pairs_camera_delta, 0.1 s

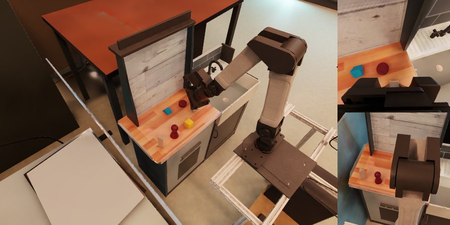R 123 -22 960, -26 11 96, 90 -32 28, 25. Camera 735, 0 -65 -76

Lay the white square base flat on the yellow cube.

position x=-9 y=-21 z=-27 rotation rx=+2.5 ry=-3.5 rz=+0.6 grip=-25
